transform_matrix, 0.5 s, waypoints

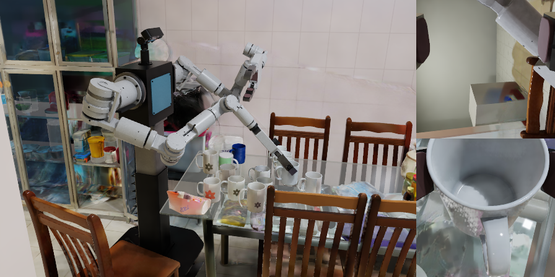R 748 30 149, 61 26 -75, 41 -91 2, 75. L 510 60 515, 3 -98 -21, -3 21 -98, 102. Camera 947 -1677 912, -32 88 -34, 94 34 0
right matrix: 0.679 0.410 0.609 0.748 0.317 -0.912 0.260 0.030 0.662 0.016 -0.749 0.149; gripper: 0.075
left matrix: -0.999 -0.029 0.035 0.510 -0.040 0.211 -0.977 0.060 0.021 -0.977 -0.212 0.515; gripper: 0.102

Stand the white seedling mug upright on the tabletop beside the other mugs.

right matrix: 0.681 0.406 0.609 0.748 0.317 -0.914 0.255 0.030 0.660 0.019 -0.751 0.119; gripper: 0.030
